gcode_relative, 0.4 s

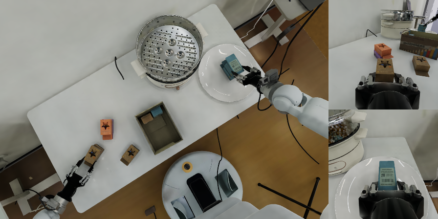R 499 -430 101, 71 -4 -71, -5 -100 1, 54. L 496 417 51, 48 -77 -42, -85 -52 0, 54. Camera 406 39 1059, 11 -6 -99, -52 -86 -1

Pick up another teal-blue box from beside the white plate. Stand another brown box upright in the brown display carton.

T1 G91 G1 X0.5 Y-0.4 Z0.1 A0.2 B0.0 C-0.3 S46.8
T2 G91 G1 X0.3 Y-0.4 Z1.0 A0.0 B-0.1 C0.4 S43.1
